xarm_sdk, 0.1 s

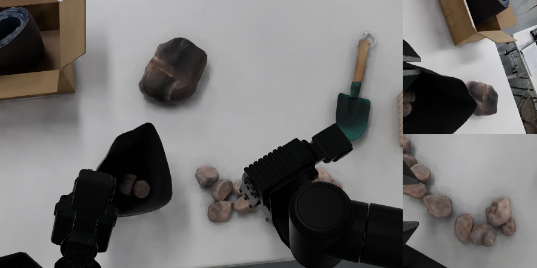R 409 -75 74, 0 1 -100, -86 -50 0, 46. L 434 197 152, 76 0 -65, -19 -95 -23, 9. Camera 217 37 1031, 31 -1 -95, -4 -100 0
right.set_servo_cartesian([409.4, -75.2, 73.7, -180.0, 0.4, -59.8])
right.set_gripper_position(371)
left.set_servo_cartesian([434.4, 197.3, 152.2, -160.4, -46.6, -25.8])
left.set_gripper_position(75)

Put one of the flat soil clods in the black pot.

right.set_servo_cartesian([410.9, -79.8, 69.1, -180.0, 0.3, -62.1])
right.set_gripper_position(376)
left.set_servo_cartesian([434.4, 197.2, 152.3, -160.4, -46.6, -25.7])
left.set_gripper_position(0)
